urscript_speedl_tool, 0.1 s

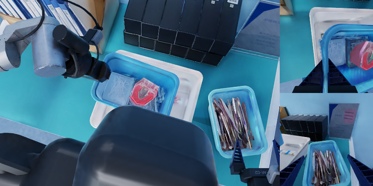R 331 807 90, 0 24 97, 100 2 0, 103. L -111 821 290, 34 93 11, 90 -29 -32, 10. Camera 1032, 0 96 28, 100 0 0

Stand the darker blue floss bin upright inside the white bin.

speedl(in_tool([0.000, 0.000, 0.000, 0.00, 0.00, 0.00]), a=5) # right
rq_move(0) # right
speedl(in_tool([-0.014, 0.115, 0.043, -0.07, 0.04, -0.05]), a=5) # left
rq_move(255) # left
